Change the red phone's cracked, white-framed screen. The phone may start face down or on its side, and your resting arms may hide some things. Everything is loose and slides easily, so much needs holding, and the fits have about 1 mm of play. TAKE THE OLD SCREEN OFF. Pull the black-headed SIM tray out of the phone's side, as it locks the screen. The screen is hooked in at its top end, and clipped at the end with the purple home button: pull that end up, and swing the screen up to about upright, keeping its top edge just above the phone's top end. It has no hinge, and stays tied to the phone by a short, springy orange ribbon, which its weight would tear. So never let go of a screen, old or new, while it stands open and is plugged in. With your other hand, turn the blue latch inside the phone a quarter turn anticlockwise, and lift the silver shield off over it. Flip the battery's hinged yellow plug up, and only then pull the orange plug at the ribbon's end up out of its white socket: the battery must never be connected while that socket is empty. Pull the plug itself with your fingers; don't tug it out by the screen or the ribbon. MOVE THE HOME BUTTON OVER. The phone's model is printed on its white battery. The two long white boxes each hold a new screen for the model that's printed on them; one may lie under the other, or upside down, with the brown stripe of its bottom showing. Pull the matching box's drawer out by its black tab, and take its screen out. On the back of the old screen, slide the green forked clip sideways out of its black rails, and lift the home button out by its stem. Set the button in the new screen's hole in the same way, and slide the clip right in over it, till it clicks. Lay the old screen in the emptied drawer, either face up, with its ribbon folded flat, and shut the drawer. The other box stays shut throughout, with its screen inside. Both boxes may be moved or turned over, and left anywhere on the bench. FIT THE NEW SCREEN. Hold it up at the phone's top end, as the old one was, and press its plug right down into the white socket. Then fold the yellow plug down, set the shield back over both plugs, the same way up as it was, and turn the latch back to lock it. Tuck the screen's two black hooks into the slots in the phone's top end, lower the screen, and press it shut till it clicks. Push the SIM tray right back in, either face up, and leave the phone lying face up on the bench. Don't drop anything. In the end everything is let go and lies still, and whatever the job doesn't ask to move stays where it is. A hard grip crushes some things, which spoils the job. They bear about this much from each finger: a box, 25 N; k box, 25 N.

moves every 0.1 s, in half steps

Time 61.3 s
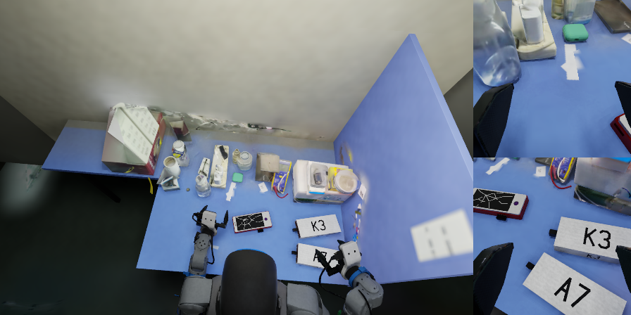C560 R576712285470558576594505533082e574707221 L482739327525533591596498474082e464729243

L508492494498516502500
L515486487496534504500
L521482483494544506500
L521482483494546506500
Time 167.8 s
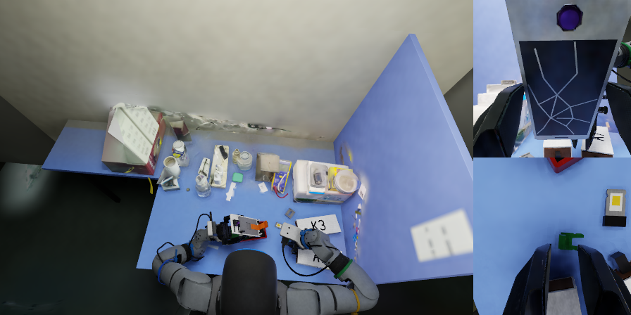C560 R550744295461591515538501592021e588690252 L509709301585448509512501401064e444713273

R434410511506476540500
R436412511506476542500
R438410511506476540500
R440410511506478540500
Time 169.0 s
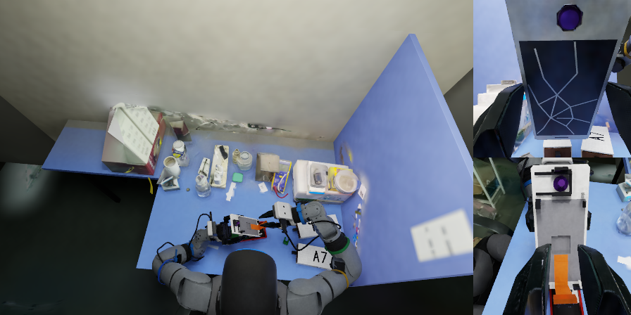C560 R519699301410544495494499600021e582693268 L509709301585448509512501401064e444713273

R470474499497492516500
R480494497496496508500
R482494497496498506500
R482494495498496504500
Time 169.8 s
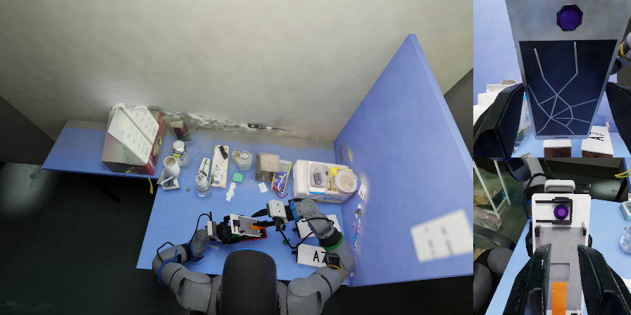C560 R513697301408539491490499600021e580694272 L509709301585448509512501401064e444713273

R488494497
R488496497
R488496495
R488494495498496504500
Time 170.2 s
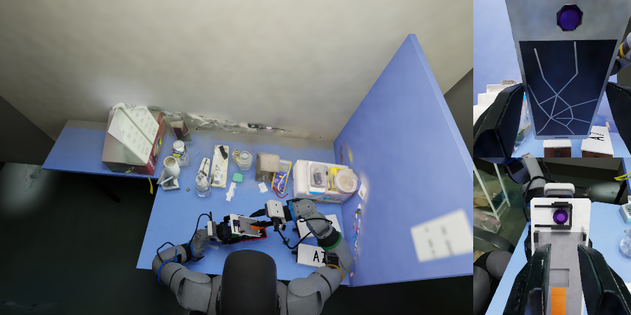C560 R511697301408538491490499600021e579695273 L509709301585448509512501401064e444713273

R488494495498496504500
R488494497498496504500
R488494499
R488496499
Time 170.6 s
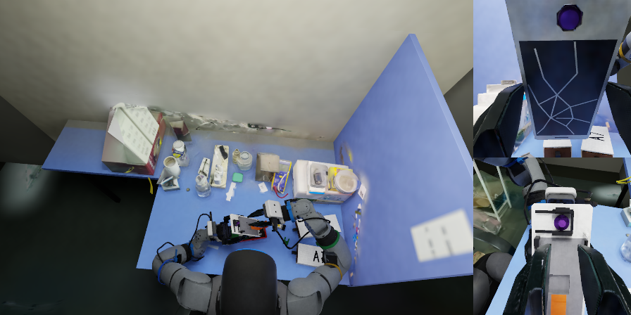C560 R510696301408537490489499599021e578695274 L509709301585448509512501401064e444713273

R490496498498498504500
R490496496
R492496496
R494496496
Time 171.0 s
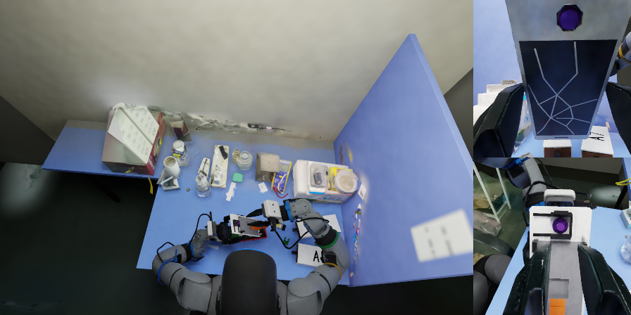C560 R509696301407536491489499599021e578695274 L509709301585448509512501401064e444713273

R496496496
R496496496
R496496498
hold
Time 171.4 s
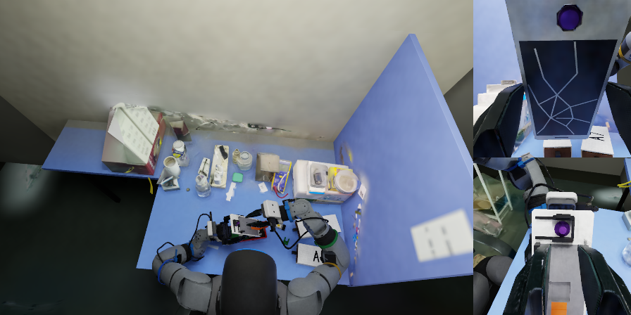C560 R508696301407536489488499599021e577695275 L509709301585448509512501401064e444713273

hold
hold
hold
R496502498
R492504498
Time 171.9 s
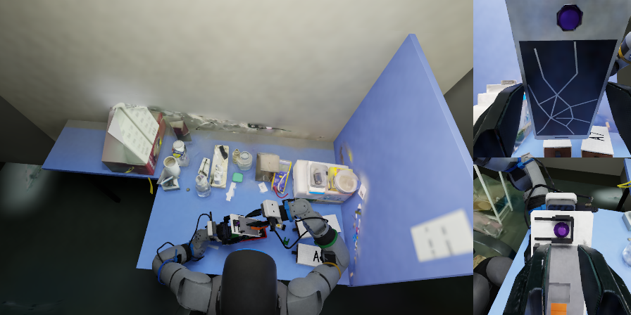C560 R508696301407535489489500599021e577695275 L509709301585448509512501401064e444713273

R488506497
R488506497500500498500
R488504499
R490504498
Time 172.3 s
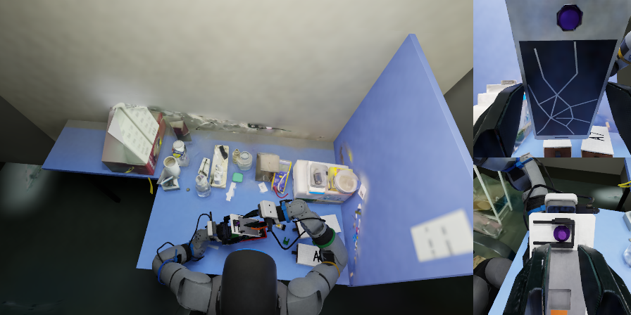C560 R506697300407536490489500599021e576696276 L509709301585448509512501401064e444713273

R492504496
R494504496502500498500
R492504496
R492504498
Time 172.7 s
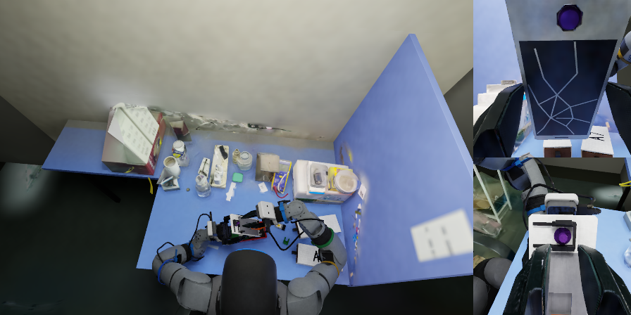C560 R505697300407537490489500599021e576696276 L509709301585448509512501401064e444713273

R492504498
R492504498502500498500
R492502498
R492502498
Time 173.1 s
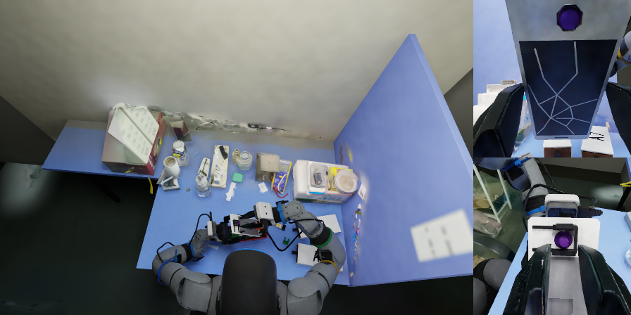C560 R503698300408537490489499599021e575696277 L509709301585448509512501401064e444713273

R492504498
R492504498500500498500
R494504498
R496502500
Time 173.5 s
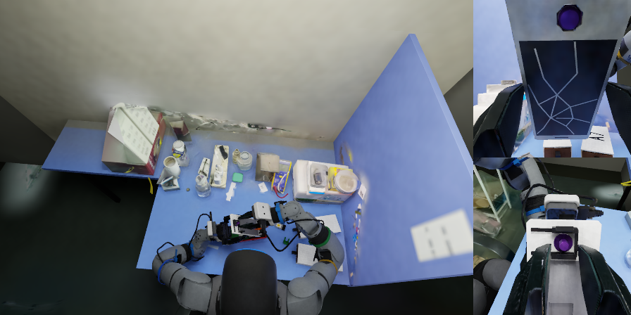C560 R502698300408538490489500599021e574697277 L509709301585448509512501401064e444713273

hold
hold
hold
R500500500502500498484
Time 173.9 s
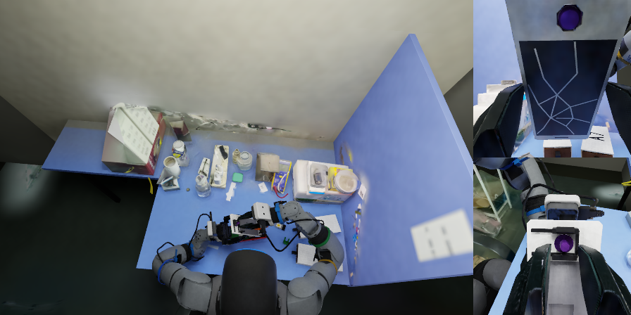C560 R502698300408538490489500599017e574697278 L509709301585448509512501401064e444713273

R500500500502500498484
R500500500502500500492
hold
hold
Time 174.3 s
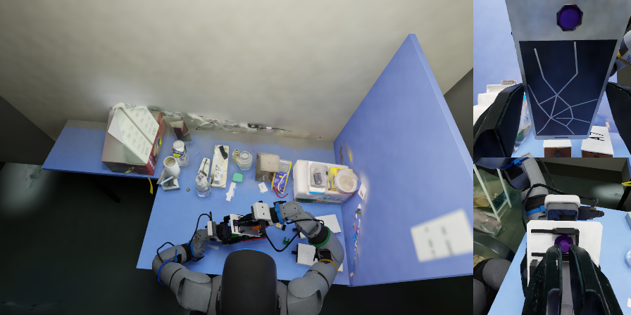C560 R502698300408538490489499599006e574696278 L509709301585448509512501401064e444713273

hold
hold
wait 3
R506494500498500502500
R512488501496498506500
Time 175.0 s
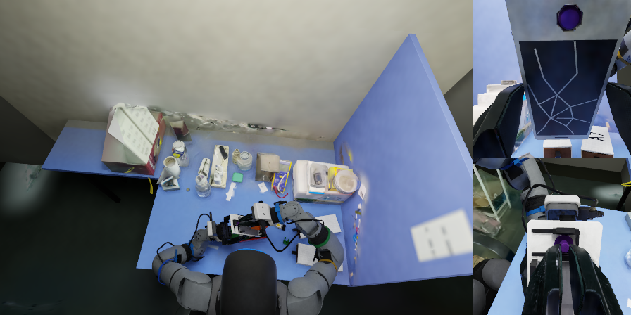C560 R502698300408538490489499599006e574696277 L509709301585448509512501401064e444713273

R520480501498500506500
R526476501
R528474497
R526474495
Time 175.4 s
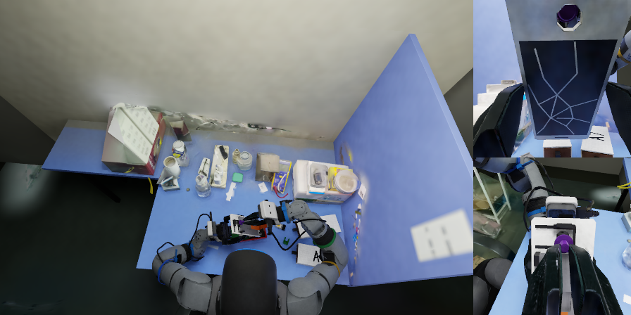C560 R506695300407536490489499599006e577695276 L509709301585448509512501401064e444713273

R526474495
R526474497
R526488503498502498500
R526504507498502494500
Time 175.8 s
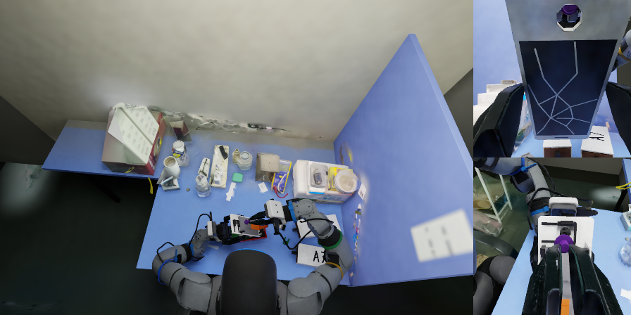C560 R511692299408537490489499599006e579693274 L509709301585448509512501401064e444713273

R528514509498504490500
R529518513499504488500
R529520513499506486500
R529520515499506488500
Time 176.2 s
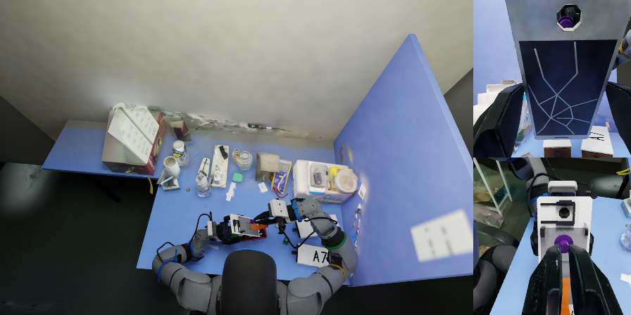C560 R515695300410543491491501600006e581691272 L509709301585448509512501401064e444713273

R525516511500506490500
R521520513500504490500
R519524513499504488500
R519530515499506488500
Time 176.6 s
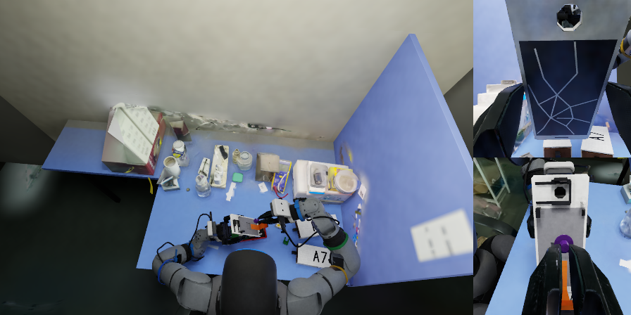C560 R519698302413548493493502600006e582690271 L509709301585448509512501401064e444713273

R519530517499506488500
R519530515499506488500
R521530517501506486500
R521530515501506486500
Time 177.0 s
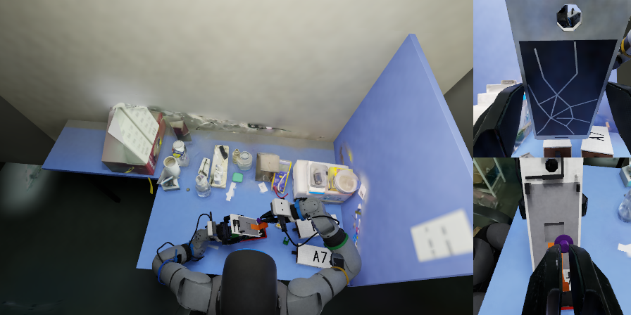C560 R521704304416554495495502600006e582690270 L509709301585448509512501401064e443713273

R517524513500504490500
R517524513500504490500 L500500504498500504490
R517524513500506490500 L500502506498500508490
R519528515501506488500 L500504506499500512490
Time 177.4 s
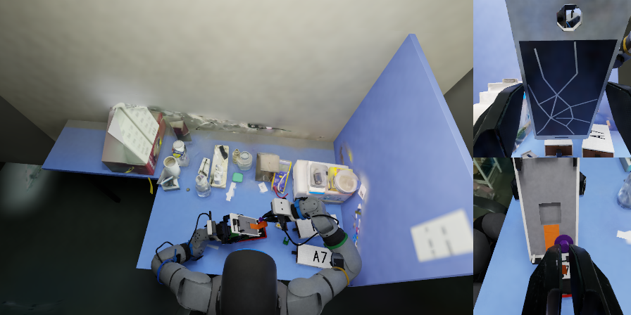C560 R524708306419559496497503600006e582690270 L508709302586449510512500401064e443712273

R521530515501506486500 L500506506499502514490
R521530517499506486500 L502508504499502516490
R521530515499506486500 L502506506499502514490
R521528515499506486500e504488500 L502506506499502514490
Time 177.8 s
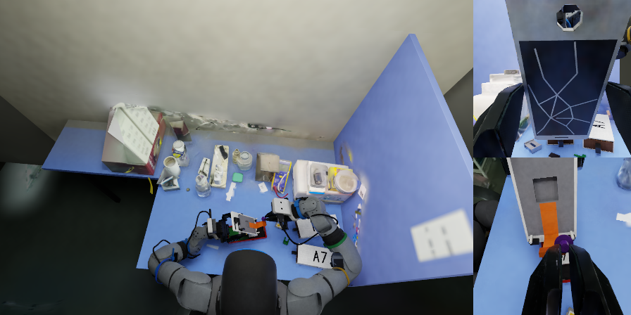C560 R527713307424565498500504600006e582690270 L508710303589457510512501401064e441709274

R515520513502504490500e504486500 L502504504500502510490
R517520513502504490500 L502506504501502512490
R515522513502504490500 L502506506499502512490
R519526515501506488500 L502506506499502514490
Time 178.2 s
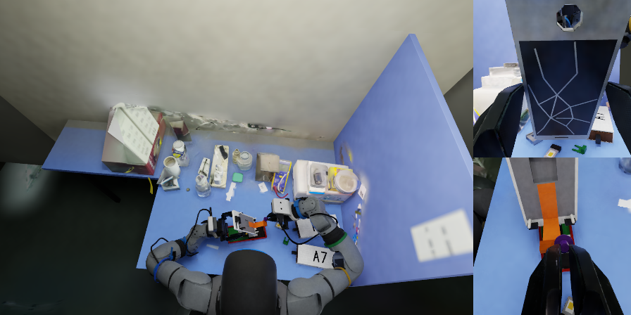C560 R529718309428569498502505600007e582689270 L508710304592462510511501401064e440707275

R521526519501506486500 L502506506499502514490
R519526519501506488500 L500506506501500514490
R519528517501506488500 L500506508499500514490
R519526517501506488500 L500506508499500516490
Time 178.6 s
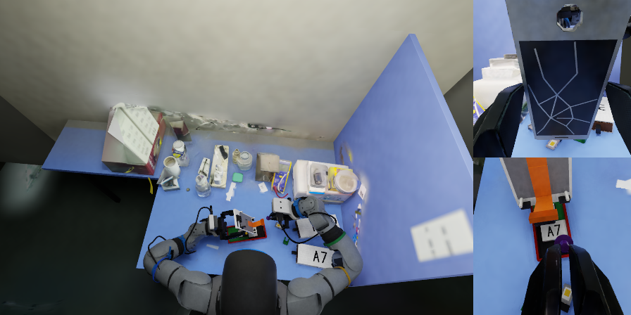C560 R532723311433574500505504600007e582689270 L508711305595470510511502401064e439704275

R515520513502504490500 L502506506499502512490
R515520513502504490500 L500506506501502512490
R515522515503504488500 L500506506501502512490
R519524519503504486500 L500506508501500514490
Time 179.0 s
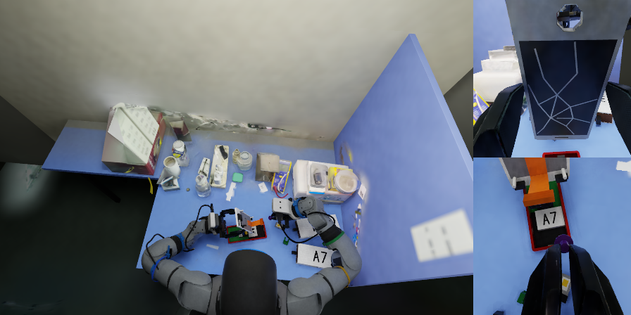C560 R535727312438578501508504600007e582690271 L508712306597476509510502400064e438702276

R519526519503504486500 L500506508499500514490
R519526519501504488500 L500506508499500514490
R519526517501506488500 L498506510499500514490
R519526519501506486500 L498506510501500514490
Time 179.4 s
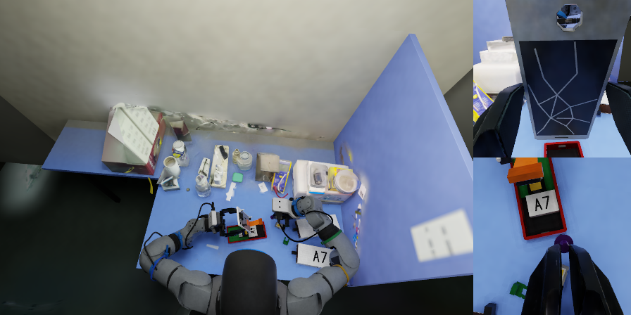C560 R538732314443582502510504599007e581691272 L508713307598484508509502400064e437699276

R517518515503504488500 L500504508501500512490
R517518515502504490500 L500504508501500512490
R517520515501504488500 L498504508501500512490
R519526517501506488500 L498504510501500514490
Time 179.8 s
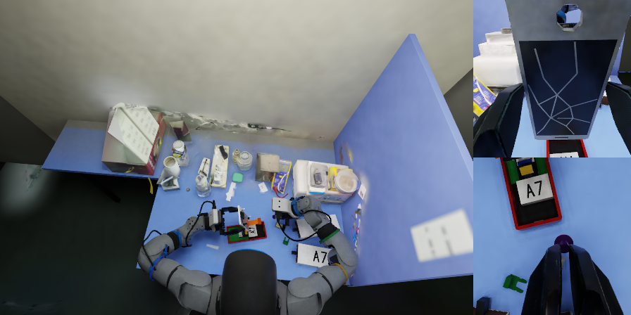C560 R540736316449586503512504599007e580692273 L508714308599491508508503400064e436697277

R519526519503504486500 L498504510499500514490
R521526519503506486500 L498504510499500516490
R521526519503504486500 L498506510499500514490
R521524519501504486500 L498506510501500514490
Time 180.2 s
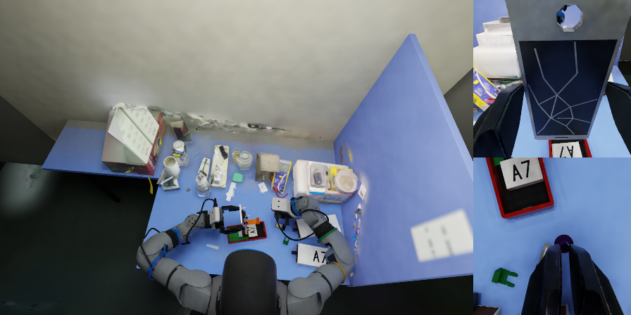C560 R543741318455589504515503599007e578693274 L508715309600499507507502400064e436695277

R517518517502504490500 L498504510501500512490
R515518515502504490500 L498504510501500512490
R515522513504504490500 L499504512501498514490
R515526513504502490500 L497504512501498516490
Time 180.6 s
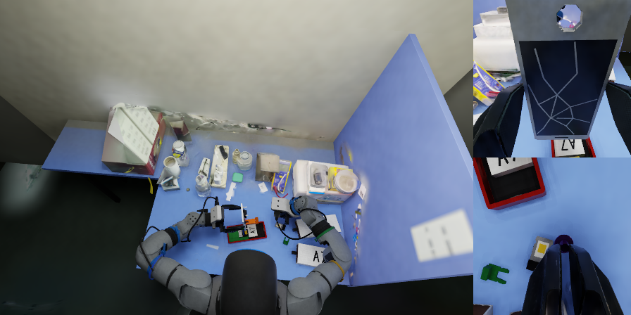C560 R545746320460592505517502599007e577694276 L508716310600506507506503400064e436693278

R517528515504502490500 L497506512501498518490
R517530513501504488500 L497506512501500516490
R517530513501504488500 L497506514499500516490
R515522511502504490500 L497504512501500512490
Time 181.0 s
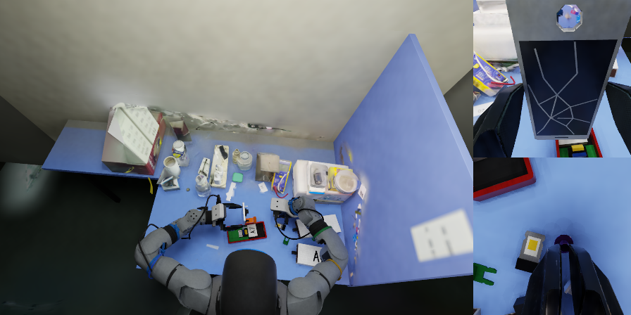C560 R547751321465594505519501598007e575696277 L508717312599515506505504400064e436691279

R510522510502502494500 L495506516499498518490
R506524508 L497508518499500524490
R504530506 L495512520500500532490
R506522504 L495510514499500524490
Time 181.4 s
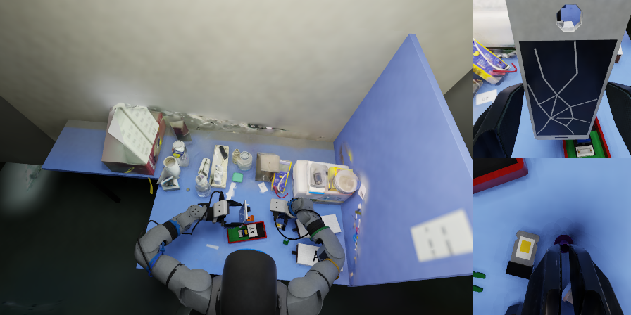C560 R547755321466594506519501598007e574698277 L508719314596528505504504400064e436688280

R506512504 L493516518499498530490
R504502504 L493518526500500538490
R502500504 L493522530500500544490
R502500504 L493526528496500544490
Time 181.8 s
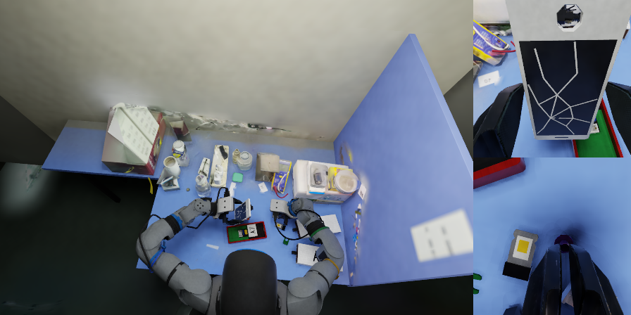C560 R548756322466594506519501598007e573698277 L508722317588548503501504400064e439685283

R502500504 L489528531496498544490
R502498504 L490526533498498544490
R500498504 L488526533500498544490e529496531
R500498504 L486526533500496544490e533498530
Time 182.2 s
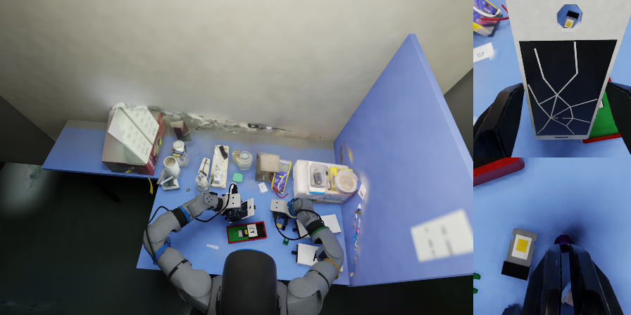C560 R548757322467594506519500598007e573698277 L507727320573569500498501400064e444683289

L488522535502496542490
L490518537502496540490
L491512528501496528490
L487516529501496528490
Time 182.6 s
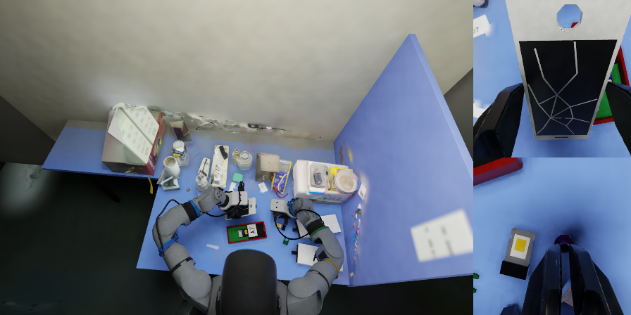C560 R548756322467594506519500598007e573698277 L506731323557582499497500400064e450682294

L487516531502496532490
L491510528503498526490
L489512529503496528490
L487514531503496530490
